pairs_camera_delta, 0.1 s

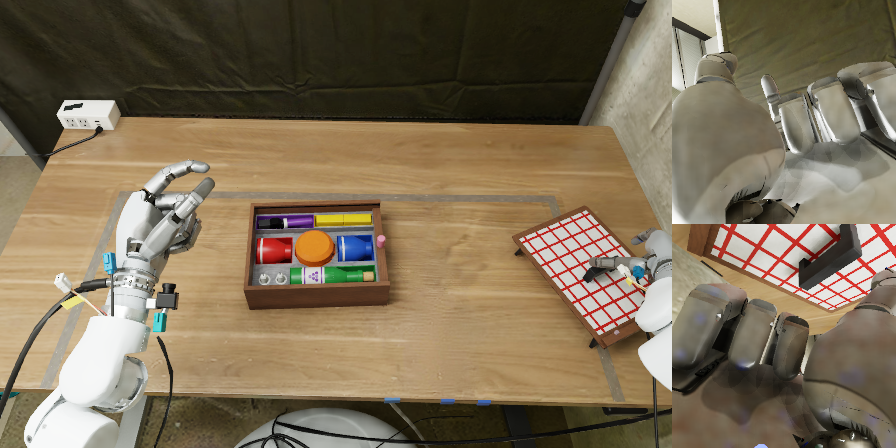R 513 64 893, -13 30 95, -91 34 -23, 84, tips -76 -116 228, -74 -217 228, -31 -147 129, -10 -149 125, 9 -156 118. L -172 -61 651, 87 -50 1, -34 -57 75, 31, tips -53 144 218, -50 185 219, -20 149 122, 1 151 118, 20 157 110. Camera 889, 0 -59 -80

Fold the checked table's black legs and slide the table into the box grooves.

R: position x=-1 y=+15 z=+15 rotation rx=-0.1 ry=-0.1 rz=+0.0 grip=+3 thumb thumb_x=+0 thumb_y=+0 thumb_z=+0 index index_x=+0 index_y=+0 index_z=+0 middle middle_x=+0 middle_y=+0 middle_z=+0 little little_x=+0 little_y=+0 little_z=+0 | L: position x=+0 y=+0 z=+0 grip=+3 index index_x=+0 index_y=-1 index_z=+0 middle middle_x=+0 middle_y=+0 middle_z=+0
